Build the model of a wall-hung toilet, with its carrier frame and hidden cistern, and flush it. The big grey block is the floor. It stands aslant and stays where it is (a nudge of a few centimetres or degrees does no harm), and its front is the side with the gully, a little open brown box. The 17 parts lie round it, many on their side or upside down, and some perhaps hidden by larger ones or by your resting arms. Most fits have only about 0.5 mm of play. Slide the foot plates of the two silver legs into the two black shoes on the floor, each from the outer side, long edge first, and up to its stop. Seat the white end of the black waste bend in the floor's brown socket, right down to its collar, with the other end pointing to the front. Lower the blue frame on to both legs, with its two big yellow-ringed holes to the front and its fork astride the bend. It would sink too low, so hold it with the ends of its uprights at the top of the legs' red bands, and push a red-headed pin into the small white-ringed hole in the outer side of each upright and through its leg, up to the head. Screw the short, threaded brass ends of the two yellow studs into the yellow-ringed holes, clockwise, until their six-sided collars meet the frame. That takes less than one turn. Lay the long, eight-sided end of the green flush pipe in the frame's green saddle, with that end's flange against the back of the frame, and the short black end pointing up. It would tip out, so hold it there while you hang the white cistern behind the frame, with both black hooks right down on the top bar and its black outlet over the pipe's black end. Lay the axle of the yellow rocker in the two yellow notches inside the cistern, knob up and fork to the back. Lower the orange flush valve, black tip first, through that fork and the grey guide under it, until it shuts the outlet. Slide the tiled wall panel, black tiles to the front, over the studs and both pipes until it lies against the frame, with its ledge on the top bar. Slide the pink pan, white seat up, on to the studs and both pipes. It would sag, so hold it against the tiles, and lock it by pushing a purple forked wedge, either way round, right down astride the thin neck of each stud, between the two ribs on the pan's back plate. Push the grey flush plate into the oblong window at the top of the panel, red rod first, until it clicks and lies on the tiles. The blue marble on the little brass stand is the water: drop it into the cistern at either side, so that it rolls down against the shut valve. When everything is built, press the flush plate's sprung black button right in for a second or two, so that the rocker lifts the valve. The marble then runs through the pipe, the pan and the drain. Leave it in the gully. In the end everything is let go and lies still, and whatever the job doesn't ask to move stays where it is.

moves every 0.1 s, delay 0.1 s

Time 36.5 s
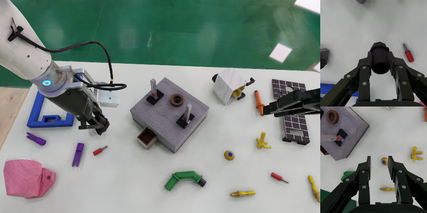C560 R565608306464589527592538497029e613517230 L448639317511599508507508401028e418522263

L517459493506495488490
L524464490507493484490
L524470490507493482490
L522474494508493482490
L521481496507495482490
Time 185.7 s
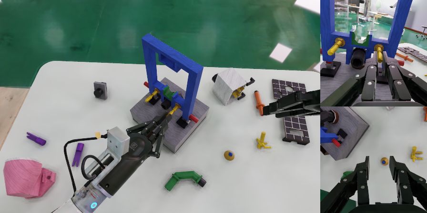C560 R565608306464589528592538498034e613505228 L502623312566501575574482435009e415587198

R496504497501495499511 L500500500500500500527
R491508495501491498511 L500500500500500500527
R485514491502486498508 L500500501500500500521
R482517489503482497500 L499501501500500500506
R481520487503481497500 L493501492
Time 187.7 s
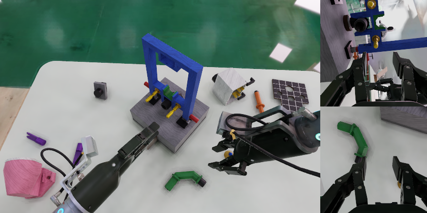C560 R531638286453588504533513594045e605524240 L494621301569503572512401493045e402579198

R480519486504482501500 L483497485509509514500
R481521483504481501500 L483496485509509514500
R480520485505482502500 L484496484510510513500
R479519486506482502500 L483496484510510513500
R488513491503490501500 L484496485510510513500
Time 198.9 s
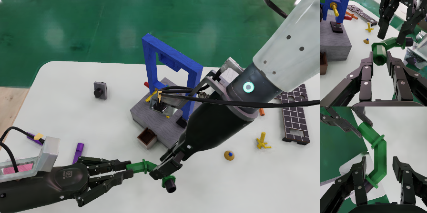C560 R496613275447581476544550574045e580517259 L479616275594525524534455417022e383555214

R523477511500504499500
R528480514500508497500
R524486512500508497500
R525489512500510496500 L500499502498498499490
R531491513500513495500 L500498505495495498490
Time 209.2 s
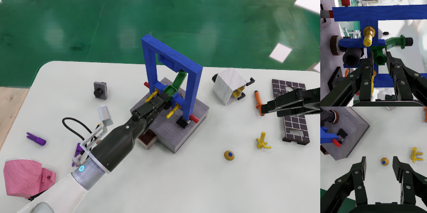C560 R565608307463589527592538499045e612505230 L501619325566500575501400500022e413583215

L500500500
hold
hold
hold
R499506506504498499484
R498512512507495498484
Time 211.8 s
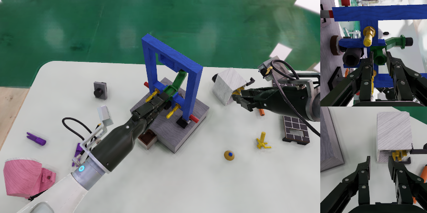C560 R560635337467574558587501549030e610528234 L501618325566500575501400500022e413583215

R500503500
hold
hold
hold
hold
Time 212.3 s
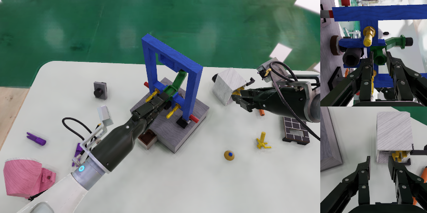C560 R560636337466574559587501549030e609530234 L501618325566500575501400500022e413583215

R496505506
R494511509
R492510506499500499500
R492510504e492504509
R493505509
R494507507
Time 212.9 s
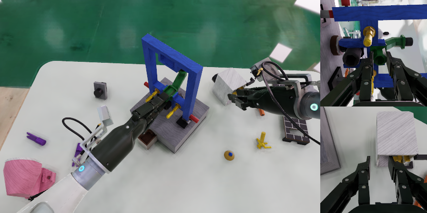C560 R558639341467574559588500548030e606532237 L501618325566500575501400500022e413583215

R496508501
R495505502
R497505504
R496506504
R496507503
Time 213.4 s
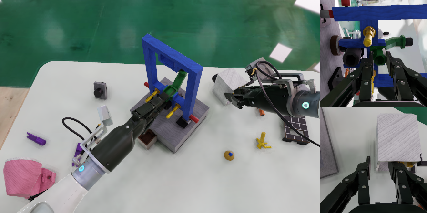C560 R556642343468574559588500548030e604535239 L501618325566500575501400500022e413583215

R496505502
R498502501500500501469
R499501500500500500469
R500501499499500500481
hold
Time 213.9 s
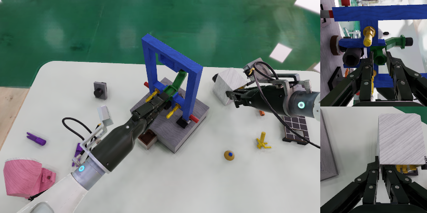C560 R556644344467574559588501548004e603537239 L501618325566500575501400500022e413583215

hold
hold
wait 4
R500488500
R500475500
R500460506503497498497
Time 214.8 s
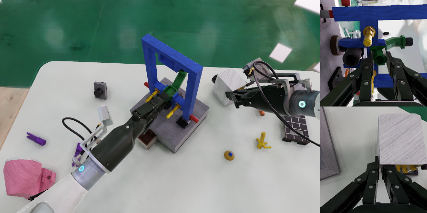C560 R555642342467575557587502549004e603535240 L501618325566500575501400500022e413583215

R502453511505493495496
R500461513506489492497
R499471514506486491496
R497477514506485491496
R495478512505485492497
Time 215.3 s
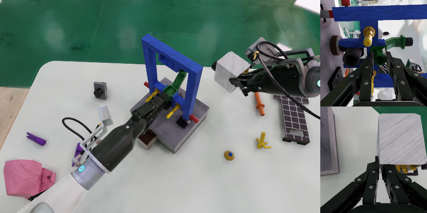C560 R554626346465575556575487564004e604527241 L501618325566500575501400500022e413583215

R494478512505485491497
R494477513506485492497
R493477513507484492497
R494478512506485492497
R493478511506485491497
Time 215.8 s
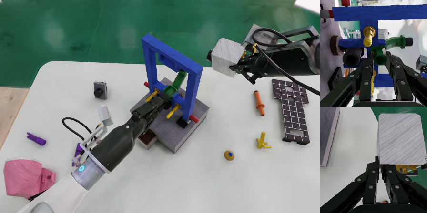C560 R552617351462576553550468581004e601525245 L501618325566500575501400500022e413583215

R492477513507485492497
R492477512507484492497
R493479510507485492497
R490478509507485492497
R491479508508485492497
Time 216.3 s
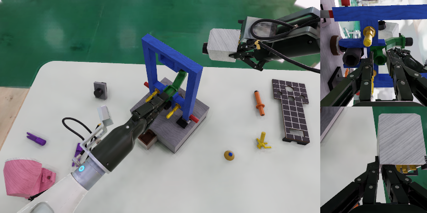C560 R550608356460576551518452586004e595522250 L501618325566500575501400500022e413583215

R492479508509485492497
R493480506509486492497
R493480506509486492497
R493480506510486491497
R494481506510486491497
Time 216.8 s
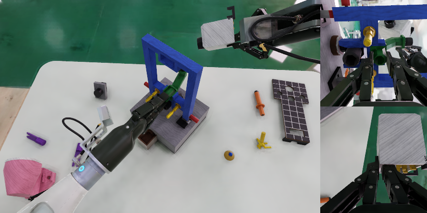C560 R546599358458575551486439578004e592519252 L501618325566500575501400500022e413583215

R495481505510486491497
R496481505509487492497
R493480505509486491497
R496487505506492495497
R497492503502498499497
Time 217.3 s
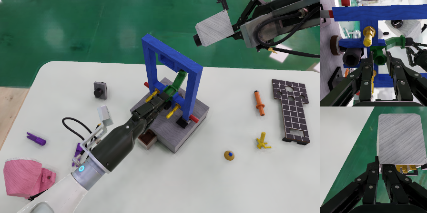C560 R543592359457574552458433561004e592516252 L501618325566500575501400500022e413583215

R501497502
R501497502
R500497502
R500497502
R500498501
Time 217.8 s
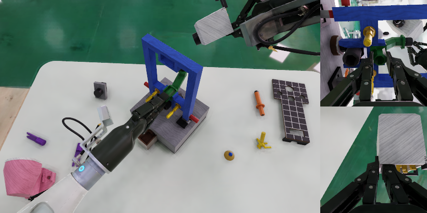C560 R543591359457574552457433561004e591515253 L501618325566500575501400500022e413583215

hold
hold
hold
hold
R498493502504494496497
R495487503508488492497
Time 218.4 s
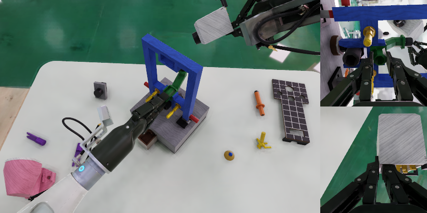C560 R543590360457574552456433559004e591515253 L501618325566500575501400500022e413583215

R493484503509486491497
R492485501509486491497
R492486500509486491497
R492486500509485491497
R494487499509485491496
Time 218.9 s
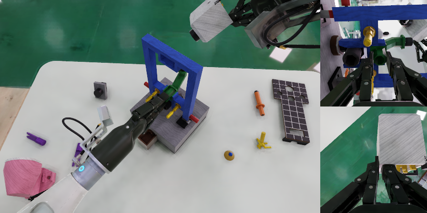C560 R540583361456572553432434533004e591513253 L501618325566500575501400500022e413583215

R492488498509485492497
R491488496509485492497
R492488496509486492497
R492488495509486491497
R493489496509486491497
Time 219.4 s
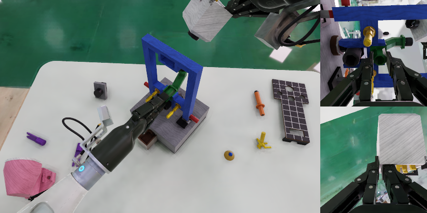C560 R536577359453570553418443502004e590511253 L501618325566500575501400500022e413583215

R493489496509485491497
R493489496509485492497
R490488495509486492497
R490489494509486492497
R492490492510485491497
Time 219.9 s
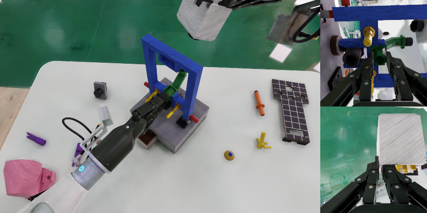C560 R533571357450569552413460471004e591509252 L501618325566500575501400500022e413583215

R493492491510486492497
R492494487510486491497
R494497486510487491496
R494499483510486491497
R495500481510487491497
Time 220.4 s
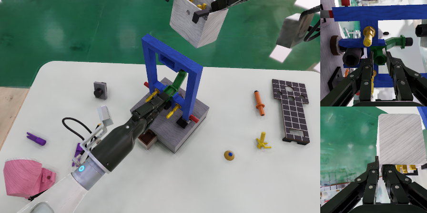C560 R528568351447568551420482442004e595509249 L501618325566500575501400500022e413583215

R494502481509488492497
R495502484507490493497
R497503488505493495497
R495503492504496497497
R495504496
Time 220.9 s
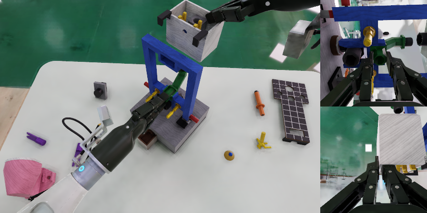C560 R524568343446567551431499428004e600510245 L501618325566500575501400500022e413583215

R495505497501499499497
R495505497
R495506497
R494506497500499499497e499506502
R496505498
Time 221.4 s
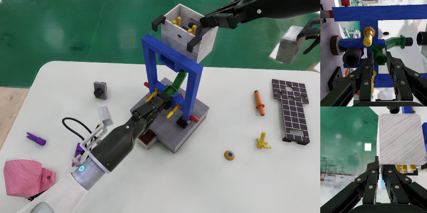C560 R521570341446567551432501427004e601511244 L501618325566500575501400500022e413583215

R497504498
R499503498
hold
hold
hold
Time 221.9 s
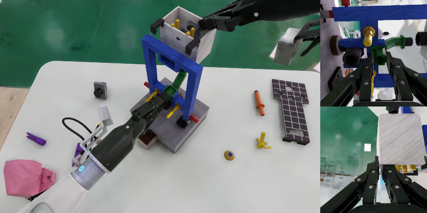C560 R521571341446567551432502426004e601513245 L501618325566500575501400500022e413583215

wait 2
R499501498
R498503495
R499503497
R500503498
R499504497501500499497
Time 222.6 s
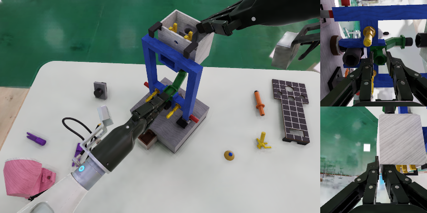C560 R519572339446567550433501426004e602513244 L501618325566500575501400500022e413583215

R499503497
R501504498
R501506499
R500507499
R501506499
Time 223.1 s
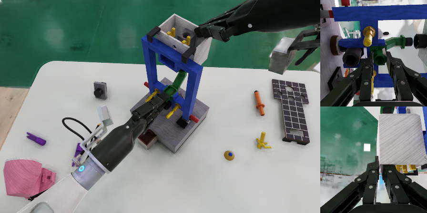C560 R518574338446567551433503426004e602514243 L501618325566500575501400500022e413583215

R501505500
R501504500
R500504500
R500504500
R501504500
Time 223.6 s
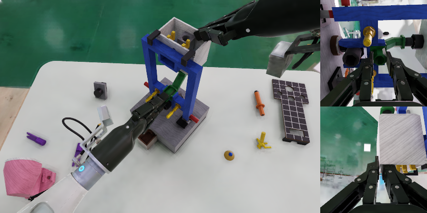C560 R518575338447567551433503426004e603515243 L501618325566500575501400500022e413583215

R501504500
R501505500
R501505500
R501506500
R501507500
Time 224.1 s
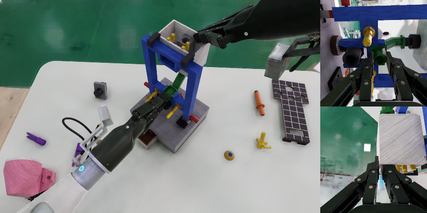C560 R518577338446567551433503426004e603516243 L501618325566500575501400500022e413583215

R501507500
R500505500
R500503500
R500503500
R501503500
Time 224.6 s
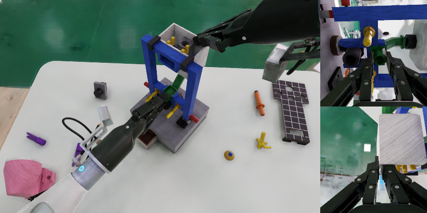C560 R518579338447567551433503426004e603517243 L501618325566500575501400500022e413583215

R501503500
hold
hold
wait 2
R500501500500500500519 L500500500500500500519
R500501500500500500519 L500500500500500500519
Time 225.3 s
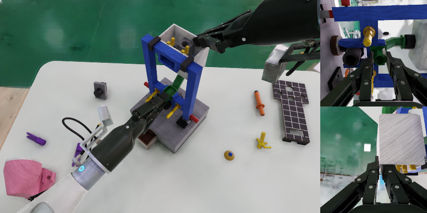C560 R518580338446567551433503426005e603517243 L501618325566500575501400500023e413583214

R500501500500500500515 L500500500500500500515
L500500500500500500505
hold
hold
hold
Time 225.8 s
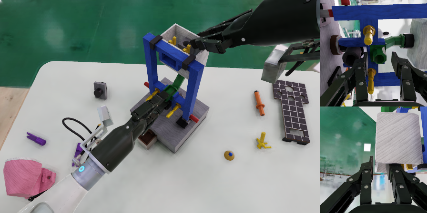C560 R518580338446567551433503426021e603517242 L501618324566500575501400500040e412582214

hold
R502489500 L493500492
R503477501 L486500484
R509469497 L479503480
R513469490 L476503479
R524485485495504499518 L477502479
R530499484490507499518 L478502479
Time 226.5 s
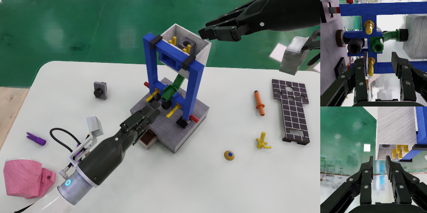C560 R523571335447568550432502427024e605513241 L494618316567500574501400499040e407581208

R521502490493505499513 L485501486
R518510492494505499500 L493501495
R519520490493506499500 L498499501
R524527488492507498500 L498499502
R523527488492507498500 L498499502
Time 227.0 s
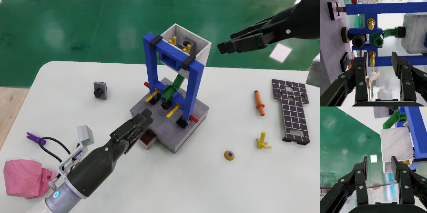C560 R534576329454576546425493435039e606510239 L490619311567501574501400500040e403580204

R523528488492507498500 L498499502
R522528488493507498500 L499500501
R523528488493507498500
R523528488493507498500
R523528488492507498500
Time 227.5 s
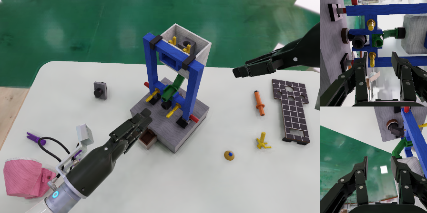C560 R545590323462583540417488446039e608512237 L489619311566501575501400500040e403580204

R522528488493507498500e502511499
R522528489493508498500e502511498
R522530487493508498500
R522530487493507498500
R521529489494507498500
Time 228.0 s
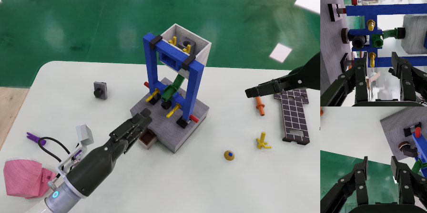C560 R556605318470589534410485459039e609516236 L489619311566500575501400500040e403580204

R521529489494508498500
R521529489494507497500
R520530490494507497500
R519530490495507498500
R517531490495507498500
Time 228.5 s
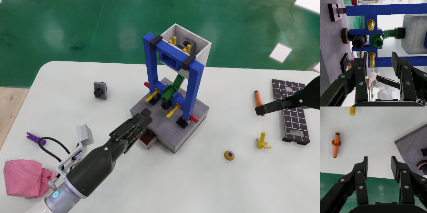C560 R567619312478593528405486472039e609519236 L489619311566500575501400500040e403580204

R519532490495507497500
R517529491495506497500
R509518494497504499500
R507515496498503499500
R508515496498503499500
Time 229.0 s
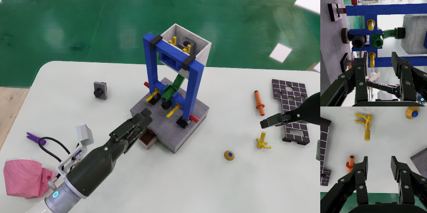C560 R574632308484596523402488483039e608523236 L489619311566500575501400500040e403580204

R508515495498503499500
R505511497498503499500
R505509498499503499500
R503508498
R503507497499501499500
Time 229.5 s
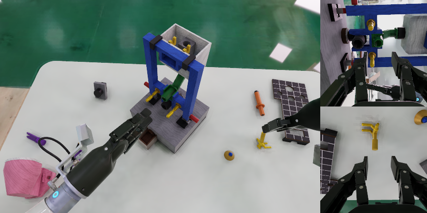C560 R578638306487597521401489488039e608525237 L489619311566500575501400500040e403580204

R505506498
R503506499499502500500
R503506498
R501504499
hold
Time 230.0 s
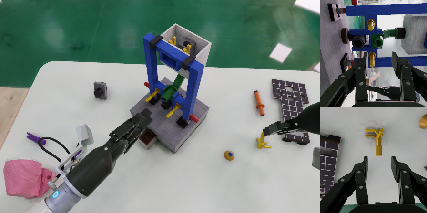C560 R580641305488597520401490490039e608527237 L489619311566500575501400500040e403580204

hold
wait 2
R497508502499500500500
R496515503
R494513502
R496511501
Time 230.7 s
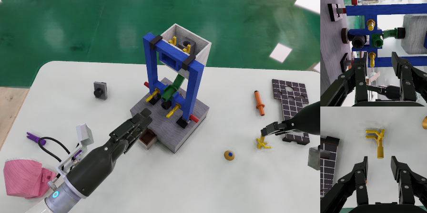C560 R579644306488597520401490491039e606528238 L489619311566500575501400500040e403580204

R497510502500501500500
R497510501
R498508501
R499507501
R499507502
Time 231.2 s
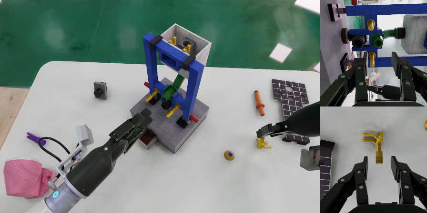C560 R578649307488597520401490492039e605531239 L489619311566500575501400500040e403580204

R499508502
R498508501
R497505500
R498502500499500500460
R500500501500500500460
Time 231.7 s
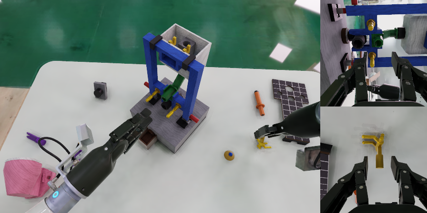C560 R578652307488597519401490492033e604533240 L489619311566500575501400500040e403580204

R499500500500500500473
R499499501500500500489
R500500500500500500489
R500500500500500500489
hold
